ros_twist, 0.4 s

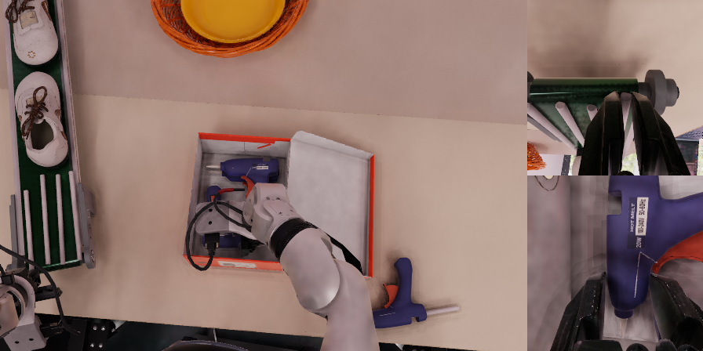R 291 30 20, -10 20 -98, 99 15 -7, 30. L 172 345 77, 43 15 -89, -34 94 0, 6. Camera 78 -32 1002, 32 5 -95, 14 -99 0

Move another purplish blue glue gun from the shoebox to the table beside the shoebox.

right_twist: {linear: {x: -0.001, y: -0.005, z: 0.122}, angular: {x: 0.07, y: -0.04, z: -0.02}}
right_gripper: {position: 0.000}
left_twist: {linear: {x: 0.009, y: -0.009, z: 0.066}, angular: {x: -0.29, y: 0.10, z: 0.19}}
left_gripper: {position: 0.000}
